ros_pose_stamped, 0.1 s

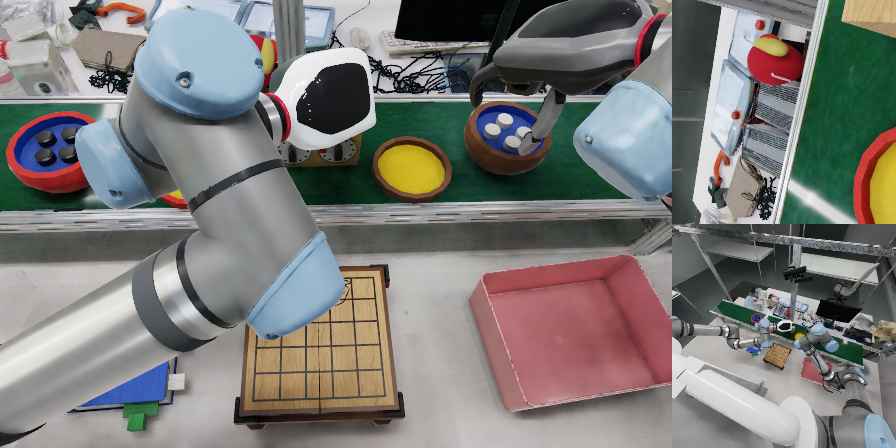R 625 -317 190, -10 24 -97, 91 41 0, 89, tips -30 79 209, -26 183 209, -24 122 123, -45 121 109, -64 116 91. L 684 -65 146, 40 0 -92, 40 -90 17, 75, tips 37 85 203, 32 174 204, 26 121 120, 47 120 105, 66 113 87. Camera 194 -24 623, 52 -8 -85, -7 -100 5
right_pose: {position: {x: 0.6250, y: -0.3169, z: 0.1900}, orientation: {x: -0.539, y: -0.832, z: -0.073, w: 0.109}}
right_gripper: {position: 0.0888}
right_thumb: {thumb_x: -0.0301, thumb_y: 0.0791, thumb_z: 0.2094}
right_index: {index_x: -0.0260, index_y: 0.1830, index_z: 0.2086}
right_middle: {middle_x: -0.0243, middle_y: 0.1218, middle_z: 0.1232}
right_ring: {ring_x: -0.0455, ring_y: 0.1212, ring_z: 0.1088}
right_little: {little_x: -0.0640, little_y: 0.1156, little_z: 0.0910}
left_pose: {position: {x: 0.6839, y: -0.0652, z: 0.1461}, orientation: {x: 0.953, y: 0.222, z: 0.200, w: 0.045}}
left_gripper: {position: 0.0747}
left_thumb: {thumb_x: 0.0370, thumb_y: 0.0851, thumb_z: 0.2032}
left_index: {index_x: 0.0320, index_y: 0.1740, index_z: 0.2035}
left_middle: {middle_x: 0.0262, middle_y: 0.1211, middle_z: 0.1196}
left_ring: {ring_x: 0.0473, ring_y: 0.1196, ring_z: 0.1050}
left_little: {little_x: 0.0657, little_y: 0.1133, little_z: 0.0872}

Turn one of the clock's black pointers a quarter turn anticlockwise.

right_pose: {position: {x: 0.6252, y: -0.3170, z: 0.1901}, orientation: {x: -0.540, y: -0.832, z: -0.073, w: 0.109}}
right_gripper: {position: 0.0958}
right_thumb: {thumb_x: -0.0302, thumb_y: 0.0798, thumb_z: 0.2093}
right_index: {index_x: -0.0263, index_y: 0.1823, index_z: 0.2085}
right_middle: {middle_x: -0.0242, middle_y: 0.1218, middle_z: 0.1231}
left_pose: {position: {x: 0.6704, y: -0.0654, z: 0.1402}, orientation: {x: 0.959, y: 0.066, z: 0.274, w: 0.022}}
left_gripper: {position: 0.0712}
